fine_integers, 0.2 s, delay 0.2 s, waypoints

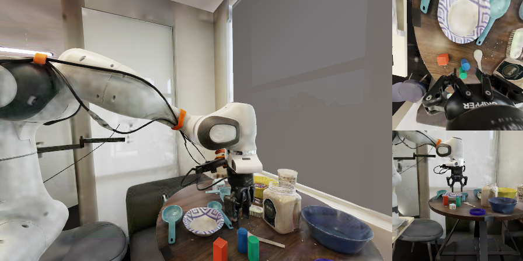R 526 -113 97, 1 -1 -100, 94 33 0, 58. Camera 216 -460 400, 43 90 -7, 90 -44 -2
52621,-11305,9728,18110,25525,-75,5846

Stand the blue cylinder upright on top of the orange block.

53400,-11254,9572,18037,25683,-12,5779
